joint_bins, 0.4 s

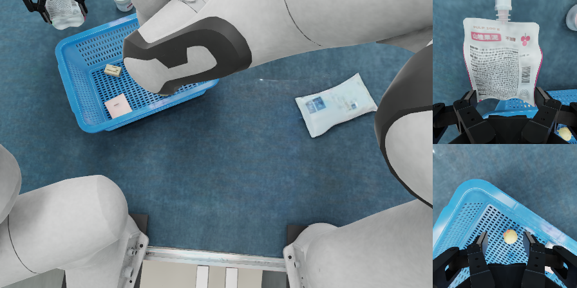R joints 10 11 34 -132 -10 141 125, 374 118 139, 1 0 -100, -89 46 -1, 49. L joints 23 19 -7 -118 4 125 -53, 517 408 125, -19 -4 -98, 37 -93 -3, 76. Camera 1 2 804, 30 2 -95, 7 -100 0

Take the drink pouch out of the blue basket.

142 147 119 141 114 131 149 150 128 147 131 134 120 137 114 108
